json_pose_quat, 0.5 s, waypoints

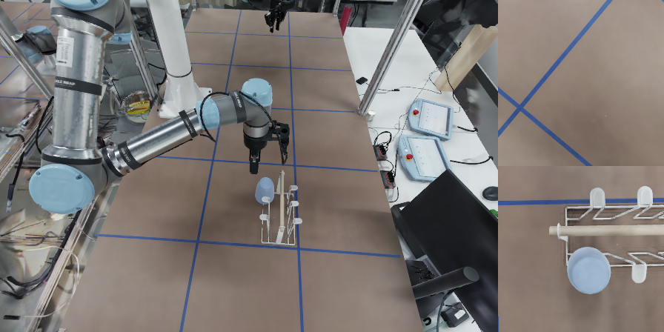R 408 -610 284, 0 0 -100, -2 -100 0, 73. L 474 314 287, 0 0 -100, -77 -63 0, 37. Camera 415 -1135 1006, -3 58 -81, 100 6 1
{"right": {"position": [0.408, -0.610, 0.284], "rotation": [0.000, 1.000, -0.008, 0.002], "gripper": 0.073}, "left": {"position": [0.474, 0.314, 0.287], "rotation": [0.000, -0.904, 0.428, -0.001], "gripper": 0.037}}

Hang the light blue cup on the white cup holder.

{"done": true}
